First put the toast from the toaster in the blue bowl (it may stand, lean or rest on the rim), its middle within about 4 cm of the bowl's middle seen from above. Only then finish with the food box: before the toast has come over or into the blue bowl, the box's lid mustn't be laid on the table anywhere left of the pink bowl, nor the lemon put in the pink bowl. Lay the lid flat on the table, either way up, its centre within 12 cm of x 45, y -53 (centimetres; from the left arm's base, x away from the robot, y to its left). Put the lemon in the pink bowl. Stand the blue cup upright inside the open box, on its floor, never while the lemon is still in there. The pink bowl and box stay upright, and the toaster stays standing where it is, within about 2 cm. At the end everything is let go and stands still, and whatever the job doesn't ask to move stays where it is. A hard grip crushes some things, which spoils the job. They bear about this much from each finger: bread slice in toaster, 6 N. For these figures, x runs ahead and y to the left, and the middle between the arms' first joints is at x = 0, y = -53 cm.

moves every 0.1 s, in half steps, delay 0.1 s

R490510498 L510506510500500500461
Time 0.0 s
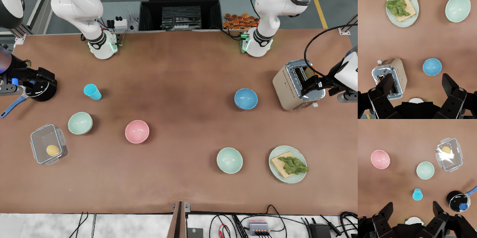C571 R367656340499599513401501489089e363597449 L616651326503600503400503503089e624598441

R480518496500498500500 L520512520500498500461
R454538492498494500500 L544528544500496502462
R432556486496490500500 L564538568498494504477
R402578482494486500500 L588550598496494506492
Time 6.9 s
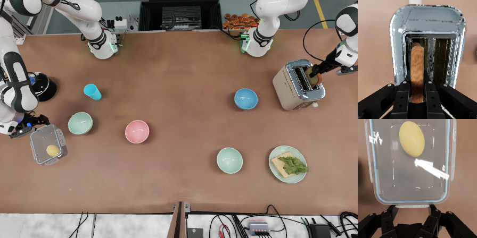C571 R297751326500600500412500453069e342618414 L672714385491600498402491482020e629595483

R500434502 L500416504
R502402502 L498396504
R504376504 L498384504498500496500
R540372518 L484380504500500482500
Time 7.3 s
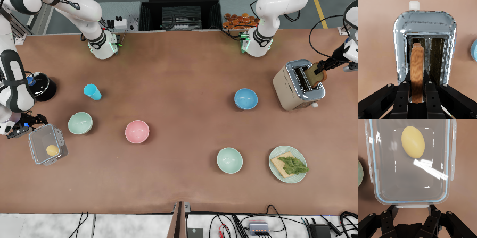C571 R298746325502600501412502452069e343617416 L672704384490599499402490483020e628596486

R574382532 L474378502502498468500
R616414548 L428412498506500458500
R648446564 L390446494508500454500
R664468573 L364480492510500452500
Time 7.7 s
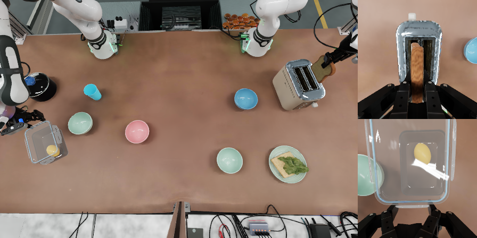C571 R308732326503600501412503452069e348610423 L665687381501600499402501482020e624597493

R664478577498502506490 L354502490510500452500
R658482573494502506490 L356520490510502450500
R652480572492502508490 L362528488510502448500
R648480570492502508490 L372540486510502450500
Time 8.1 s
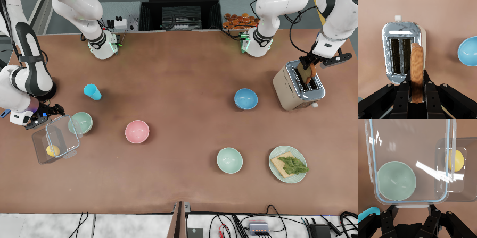C571 R335731333503600504413505452069e355604431 L640684378523597503404523482020e618598493

R648480570492502508490 L376550478512500450500
R648480568490502506490 L382558470512500454500
R646480566490504506490 L384564464512500456500
R644480564490504506490 L386574460512500458500
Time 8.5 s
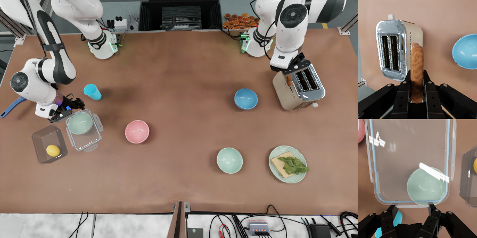C571 R360731341503600505413504451069e361600439 L619691376545589506412545483020e615596484

R644480562490504506490 L388582460512500460500
R642482560490502506490 L388590458512500460500
R638482558490502504490 L388596458512500460500
R618484550490502504490 L396592460510500464500
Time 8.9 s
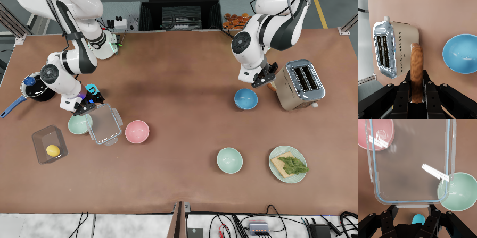C571 R385730350502600505413504451069e366598444 L601701373562578510424563485020e613596459

R598484544488504504490 L404586462510500468500
R566484532488504502490 L430568468508500476500
R540484522488504502490 L450546474504500482500
R514484514490504502490 L476520478500502488500
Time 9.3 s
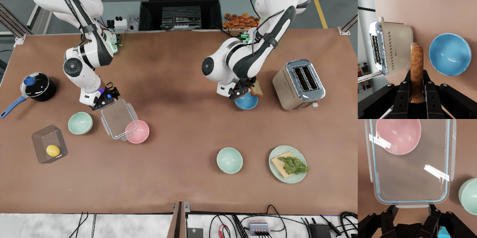C571 R402730355501600505413503451069e369598446 L587714369572568515433574489020e611604430

R498484508490504502490 L494498484498502490500
R492484506490504502490 L504486488496504492500
R492484506490504502490 L506484490494506494500
R492484506490504502490 L506488494494506494500
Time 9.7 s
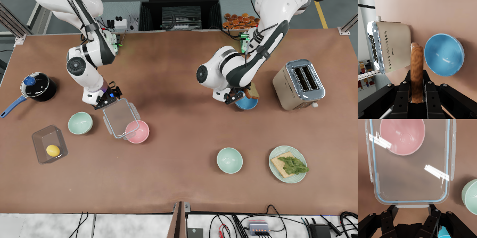C571 R404730356501600505413503451069e370598447 L584717368573566517435575489020e609609423

R492484506490504502490 L508490496496506494500
R492486508490504502490 L506492498496506494500
R492488508492502502490 L506494500496504496500
R494492506 L506496502
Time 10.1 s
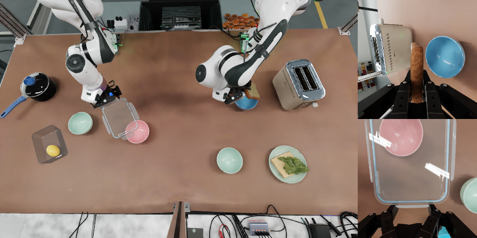C571 R404729356501600502412502453069e370597449 L585716367575565515436576489020e609609423

R496496502 L506498504
L508500504
R500504496 L506500504
R502506494 L506502502
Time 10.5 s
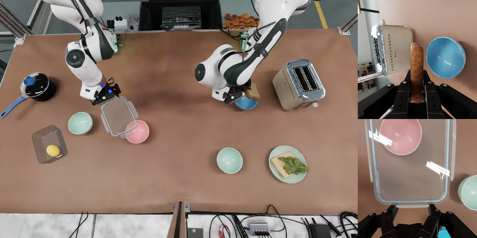C571 R403727357500600499412500453069e369596452 L585715367575564514437577489020e609609423

R502506494
R502506494
R502506494
R502506494 L498504498
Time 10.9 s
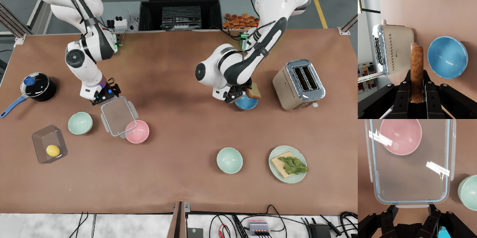C571 R403727357500600499412500453069e369596452 L586715367576564513437577489020e609608424

R502506496 L498504498
R504504496 L498504498
R504502496
R504500494
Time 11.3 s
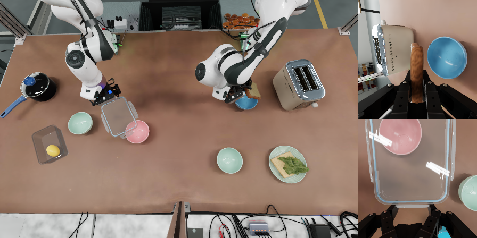C571 R403728357500600500412500453069e369597452 L585715367576564513437577489020e609608424

R502498494
R502498496
R500498498
hold
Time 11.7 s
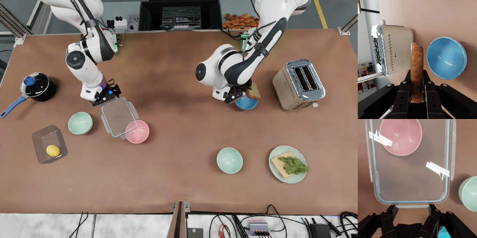C571 R403728357500600500412500453069e369597451 L585715367575564513437577488020e609608424

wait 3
R512500506 L498514500
R528500510 L498528502
R560500520 L498558502
R588498528 L500584500
R624498540 L498602498
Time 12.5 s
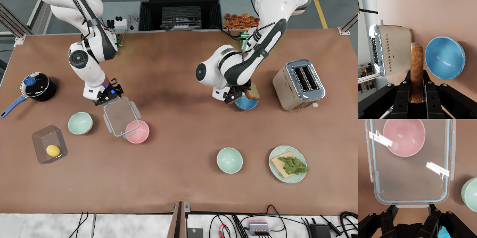C571 R408728358500600499412500453069e370597451 L586718367575565512436576488020e609609423

R648500546 L496610498
R666500551 L492594498
R674502553 L490574498
R674508553 L488554496
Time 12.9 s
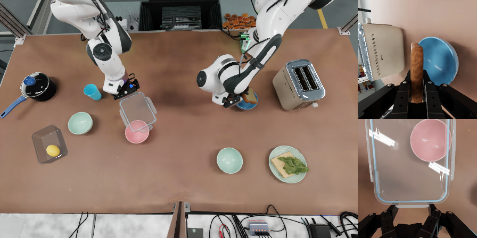C571 R427728364501600498412500453069e373597450 L587731368574566513436576489020e609613418

R674514549 L488538494
R660538543 L488532492
R650558540 L488530490
R610592528506500502490 L488526492
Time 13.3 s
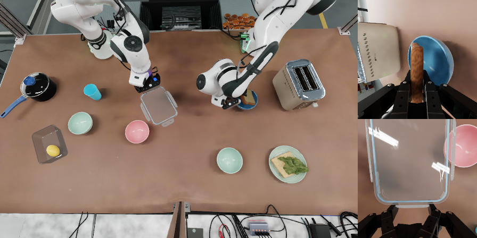C571 R454729372501600498412499452069e380600445 L587737368574565514436576489020e608616415

R576616516 L488520492
R544628502 L488516492500500496515
R522628494 L488512492500500496515
R512602492 L488512492500498496515
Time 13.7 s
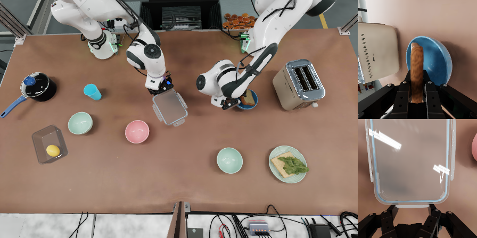C571 R468746377498600500412499452069e390609432 L587739368575565513436576489026e608617414

R510576494 L488512492
R510546496 L488512494
R512528496 L492508496
R510520498 L486492496
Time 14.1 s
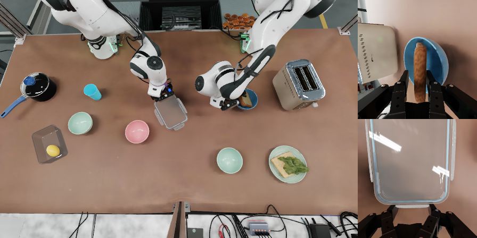C571 R468760376498600501412499452069e394616424 L585740367575565513436576489035e606618413

R510518498 L478478494
R508512500 L458458490498500510500
R508506500 L442442490496500522500
R508500500 L462418498496500540500
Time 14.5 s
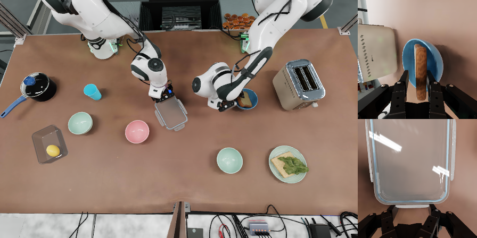C571 R468763376498600501412499452069e395617422 L582740366575565513436576488035e605620412

R508496500 L490396506494500556500
R506496500498502496520 L538376510492500570500
R506496500500502496520 L582364516488500572500
R502498502500500498520 L614362526482500572500
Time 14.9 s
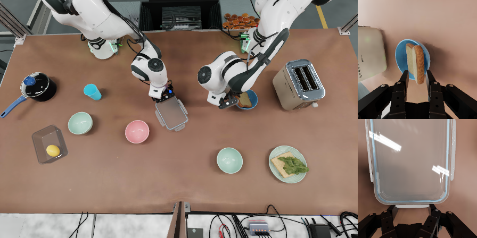C571 R469764376499600500412499452069e396618422 L573730362557581512420559487035e610611420

R498498504500500500514 L626368532478500566500
R498498504 L618382534476500560540
R498498504 L604396530474498554540
R498498504 L576424524478498544540
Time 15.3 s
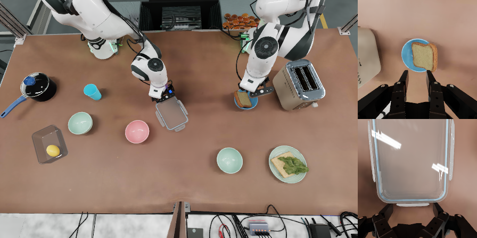C571 R469763376500600500412500452089e396618422 L587707363518598509403519484042e615595459

R498498504 L552450518482498534540
R498498504 L524480514488498522528
R498498504 L506500512492500514516
R498498504 L496508510494500508500
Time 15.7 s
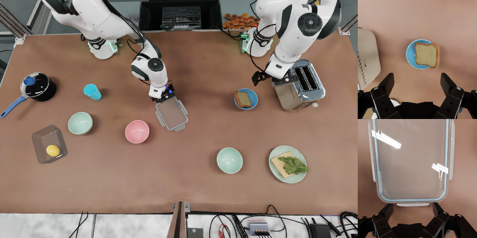C571 R469763376500600500412500452089e396618422 L596697364503600503402504483086e614595476

R496498504 L496508508494500508500
R496500502 L498506506494500506500
R496500502 L500504506494498506500
R496500502 L504504508494500504500
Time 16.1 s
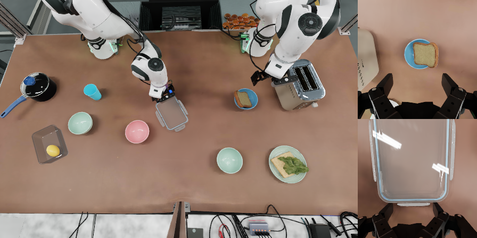C571 R469763376500600500412500452089e396618422 L595698364502600502402502483088e614595476

R496498502 L506498508
R496498500 L506496506
R496498500 L504494504
L500496502
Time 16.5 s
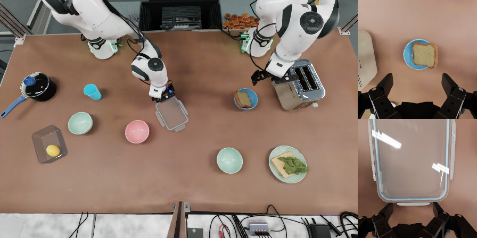C571 R469763376500600500412500452089e396618422 L596698365500600500401500483088e614595478

hold
hold
L498504498
L498504498
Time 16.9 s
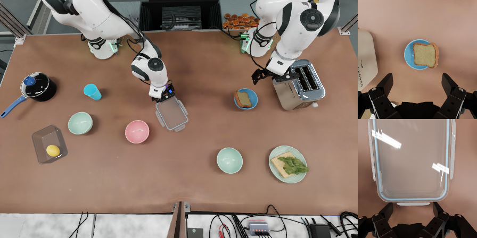C571 R469763376500600500412500452089e396617422 L596698366501600499401500483088e614595480

L498502498
L498502498
L498502498
L498502498
L498502498
L498502496
L498502496
L498502496
L498500496
L498498496
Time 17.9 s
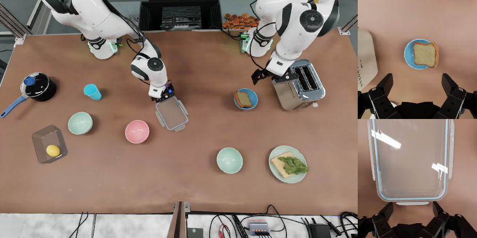C571 R469763376500600500412500453089e395617423 L596698366500600500401500483088e614595480

L498496496
L498496496
L498496496
hold
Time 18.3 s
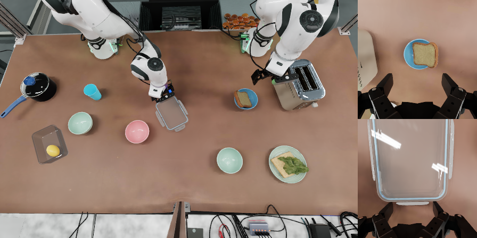C571 R469763376500600500412500453089e395617423 L596698366500600500401500483088e614595479

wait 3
R502488500
R502474500
R502446500
R502424500
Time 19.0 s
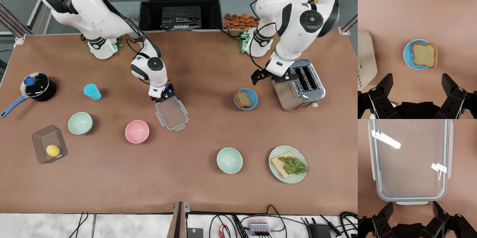C571 R468762376499600500412499452089e395616423 L595698365500600500401500483088e614595479

R502390502502494498484
R502366504502490498484
R466360488504480496485
R430364470504476496500
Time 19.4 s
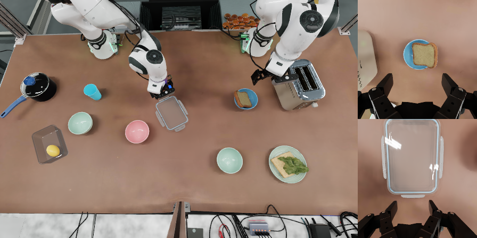C571 R468747375498600499413498450073e390610429 L595698365500600500401500483088e614595479

R384400448504476496500
R356436434502478496500
R344472429502480496500
R344492429504482496500
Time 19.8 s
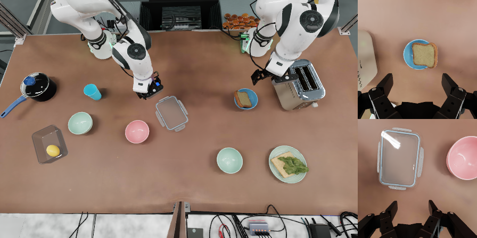C571 R451731365498600499420498440073e381603438 L595698365500600500401500483088e614595479

R348500426504482494500
R354500422502482494500
R358498418502480492500
R362496416500480492500
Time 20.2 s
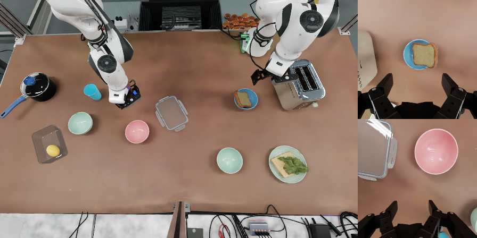C571 R427731355496600500425498434073e375601439 L595698365500600500401500483088e614595479

R362496414500480492500
R362496410500480492500
R366494404498480490500
R366496398498480490500
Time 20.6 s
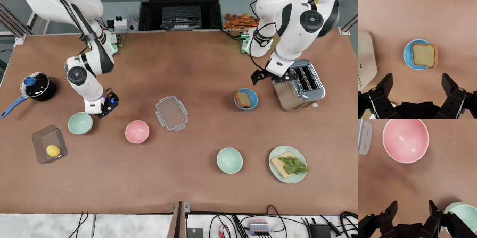C571 R401731343496600501431498427073e369601438 L595698365500600500401500483088e614595479

R368502394500480490500
R368508390502480492500
R368514386504480492500
R366516384504480492500
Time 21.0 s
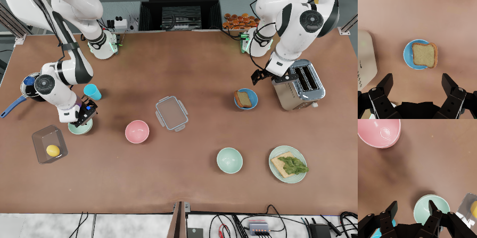C571 R374729330496600499440497420073e363603433 L595698365500600500401500483088e614595479

R362516382502480492500
R358516380502480492500
R356518380502480492500
R356518378502480492500
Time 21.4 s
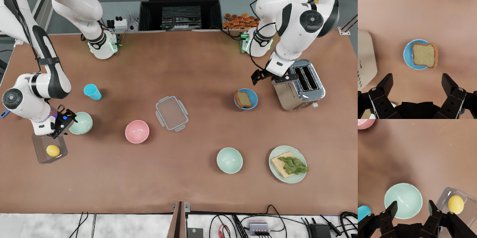C571 R349729317497600500447498415073e356608424 L595698365500600500401500483088e614595479

R360524380502482494500
R364528380500482494500
R384538392500482494500
R402546402500482494500
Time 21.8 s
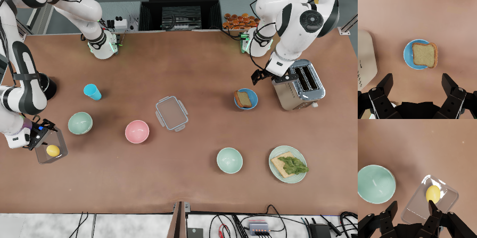C571 R326729305498600500454499411073e348617414 L595698365500600500401500483088e614595479

R438552424500482494500
R464552440500484496500
R488540456500486496500
R500526466500490498500
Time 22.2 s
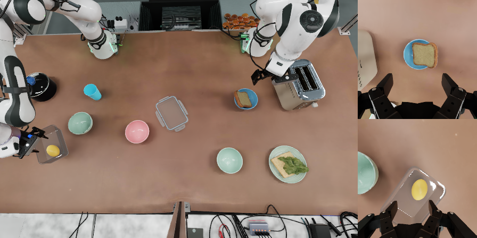C571 R315735297499600501459500409073e342626407 L595698365500600500401500483088e614595479

R502514474500492498500
R504508476500494498500
R504508478500494498500
R504510480500494498500
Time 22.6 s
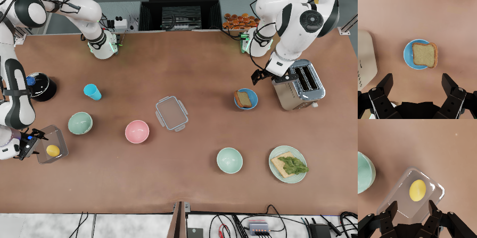C571 R314736296499600501461500408073e341628405 L595698365500600500401500483088e614595479

R504512480
R504512484
R502508490
R500502496
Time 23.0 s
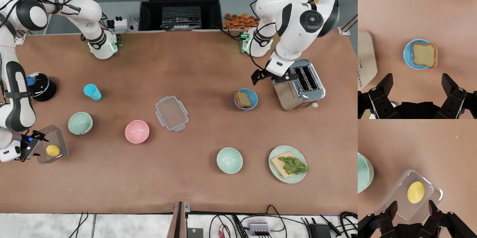C571 R315737294499600501463501407073e341630404 L595698365500600500401500483088e614595479

hold
R500494502
R500494504
R502496504
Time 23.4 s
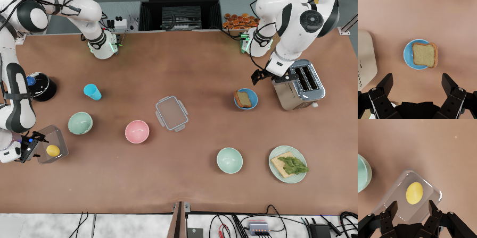C571 R315738293499600501463500407073e341632403 L595698365500600500401500483088e614595479

R502498506
R502498506
R502498506
R502498506
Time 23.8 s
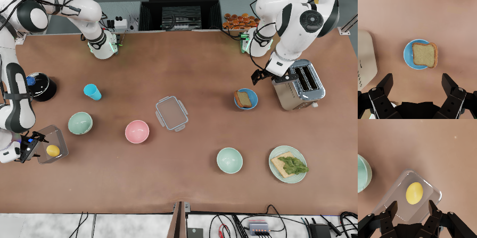C571 R315738293500600501463501407073e341632403 L595698365500600500401500483088e614595479

R502498504
R502498504
R502512506
R500528506
R500560504
R500586500498502500500
R498602494
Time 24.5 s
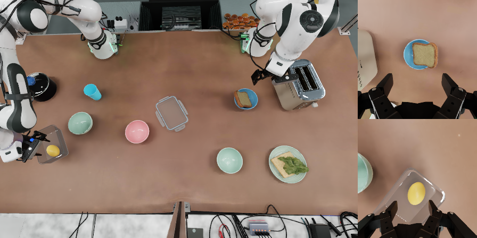C571 R315741294500600502463502407073e341632403 L595698365500600500401500483088e614595479

R498608488
R498588486
R498566484496504502500
R498546484496504502500
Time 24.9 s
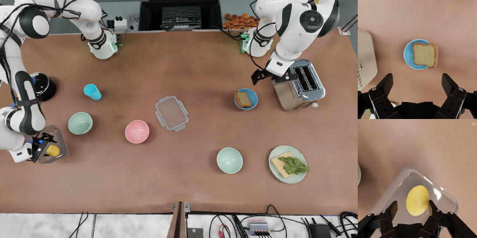C571 R315754295501600502462502407073e340637400 L595698365500600500401500483088e614595479

R498536486
R500532488
R500532488
R500532490
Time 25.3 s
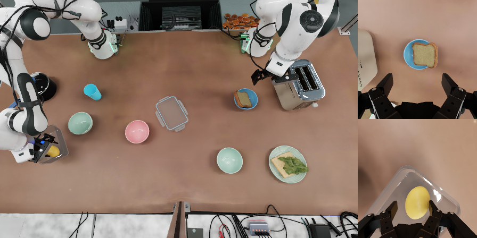C571 R315756295501600501462501407073e340638400 L595698365500600500401500483088e614595479

R500530490
R500530490
R500530490
R500528492500504502460
R500522494500502502460
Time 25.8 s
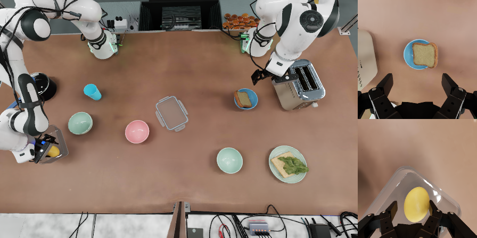C571 R315757294501600501462501407073e340639399 L595698365500600500401500483088e614595479

R496506488498500502460
R494490488496500502460
R494490490496500502460
R496492492498500502460
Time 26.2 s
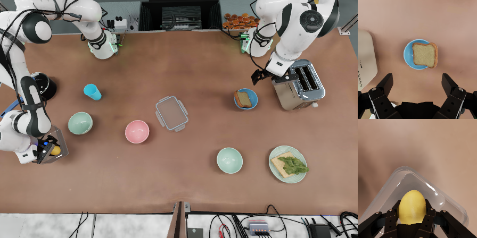C571 R315761294501600501461501408054e340641398 L595698365500600500401500483088e614595479

R496492496
R496494500
R498494502
R500496504
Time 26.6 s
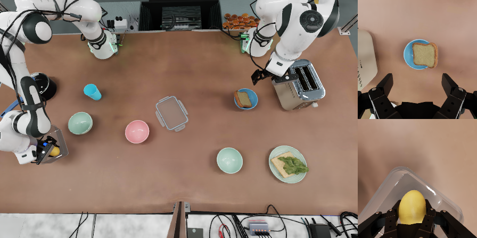C571 R315760293500600500461500408054e340641398 L595698365500600500401500483088e614595479

R502482504
R502470504
R502436506
R504406510
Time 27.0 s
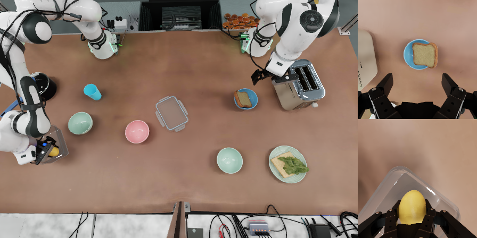C571 R314759292499600499461499408054e340640398 L595698365500600500401500483088e614595479

R506368514504502498490
R508344516504504498490
R546346526502512498490
R584360536502518496490
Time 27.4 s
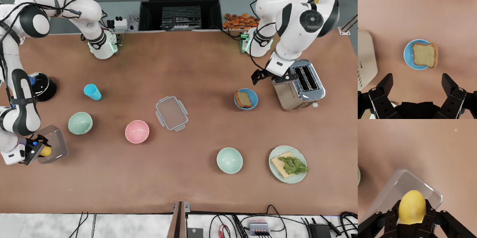C571 R314742291498600499459498409054e341634401 L595698365500600500401500483088e614595479

R632404548504518496490
R666444561504516496490
R682476571506512496490
R684492575504512496490
